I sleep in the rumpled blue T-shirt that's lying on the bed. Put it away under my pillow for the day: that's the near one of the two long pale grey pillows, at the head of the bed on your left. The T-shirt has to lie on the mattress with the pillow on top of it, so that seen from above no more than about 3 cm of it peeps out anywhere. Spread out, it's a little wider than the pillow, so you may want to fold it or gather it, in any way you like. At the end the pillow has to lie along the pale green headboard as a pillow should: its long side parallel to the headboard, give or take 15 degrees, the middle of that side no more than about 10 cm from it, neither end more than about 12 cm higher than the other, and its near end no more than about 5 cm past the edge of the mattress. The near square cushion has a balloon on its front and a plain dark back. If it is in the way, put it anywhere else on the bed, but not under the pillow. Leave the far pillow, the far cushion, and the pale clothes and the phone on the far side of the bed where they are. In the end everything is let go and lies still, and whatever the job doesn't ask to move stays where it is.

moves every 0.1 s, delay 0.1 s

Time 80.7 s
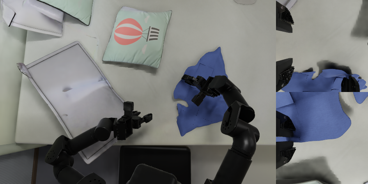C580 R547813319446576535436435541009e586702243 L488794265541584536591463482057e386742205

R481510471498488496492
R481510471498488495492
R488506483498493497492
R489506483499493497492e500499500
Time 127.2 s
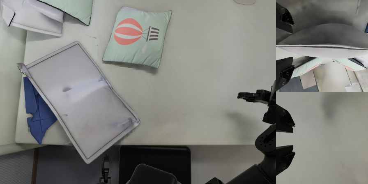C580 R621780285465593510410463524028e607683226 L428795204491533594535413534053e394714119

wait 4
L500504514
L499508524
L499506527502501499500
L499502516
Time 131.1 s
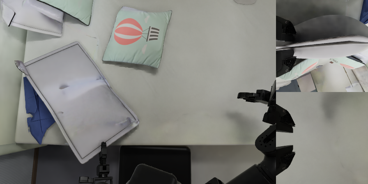C580 R621780285465593510410463524028e607683226 L425783222485535592544419538018e392713122

L470453500500495513490
L466466500502496511490
L466479500504497509490
L467484500505498509490
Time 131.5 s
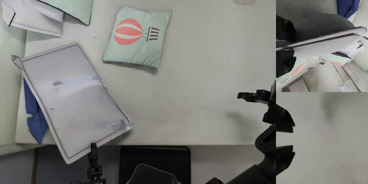C580 R621780285465593510410463524028e607683226 L413767222474531591554426541019e392700120

L480489501504499506490
L479491502504499505490
L471490501506498506490
L465489502507498508490e500495501
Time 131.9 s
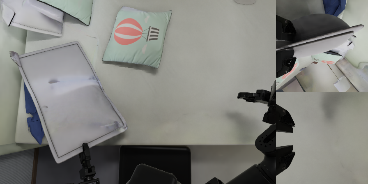C580 R621780285465593510410463524028e607683226 L402764222469524592559429538019e389698123

L479492502504499505490e507494493
L477491501505499506490
L470490501506498507490
L464489502507498508490e506499494
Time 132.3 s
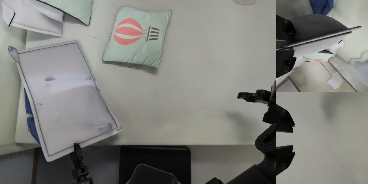C580 R621780285465593510410463524028e607683226 L391761222465515592564431535019e389696123

L479491502505499505490e515497486
L476490501505498505490
L469490501507498506490
L463490502508498507490e511508489
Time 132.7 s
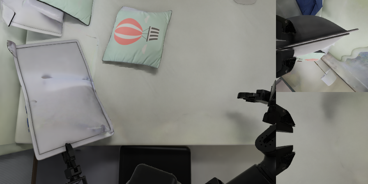C580 R621780285465593510410463524028e607683226 L380759222462506592568434532019e391697121

L477492502506499505490e516507485
L475491501506498504490
L469492501507498504490
L463492501508498505490
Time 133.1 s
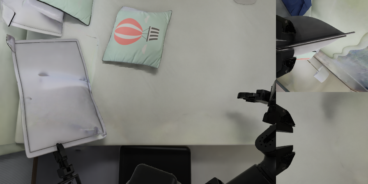C580 R621780285465593510410463524028e607683226 L368758222460497591570435529019e394700118

L477493501505499504490e507512494
L477495501506499503490e508514493
L469496500508498502490
L462495501508497503490
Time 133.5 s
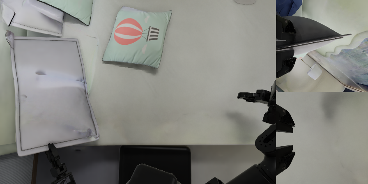C580 R621780285465593510410463524028e607683226 L357757222458488590572435525019e396705117

L477494501505499503490
L477495501506499502490
L469497500508499502490
L462496500508498503490e504528502
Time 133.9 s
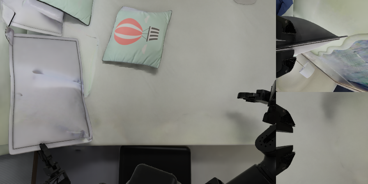C580 R621780285465593510410463524028e607683226 L345757222457479588573435521019e396712117

L476495500505498502490e505519501
L476495499506498502490
L468496499508498502490
L461496499509497502490
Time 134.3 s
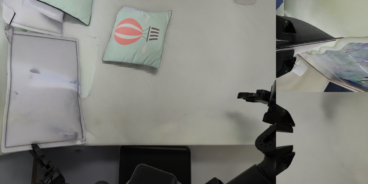C580 R621780285465593510410463524028e607683226 L334757222455471585573434517019e396720119

L476495501506499502490
L476496500505499502490
L469497499507498502490
L462496499508497502490e496527518
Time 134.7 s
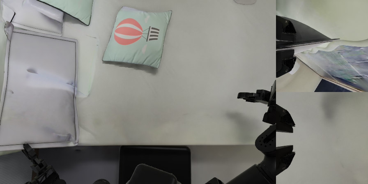C580 R621780285465593510410463524028e607683226 L322757222454463581574434512018e395727124

L476496501506498502490e499519512
L475495499506498502490
L468497499507498502490
L462497499508498502490
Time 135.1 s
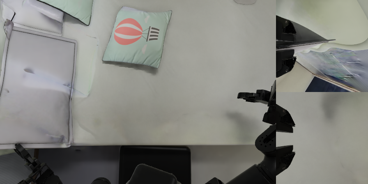C580 R621780285465593510410463524028e607683226 L311757222453456576575434509018e393735130

L476497500506499501490
L476499500505498500490
L469502499507497500490
L463502499509497501490e491522542
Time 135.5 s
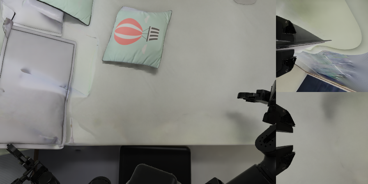C580 R621780285465593510410463524028e607683226 L299757221451449571575434505018e389741140

L477501500506498501490e495515529
L484512499505497496490
L485525498505497492490
L484530499506496490490
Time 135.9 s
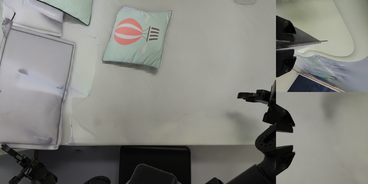C580 R621780285465593510410463524028e607683226 L289762221447446565573431502018e388747152

L490530501506496490490
L495532501505497489490
L497534500504498489490
L498522500503499493490
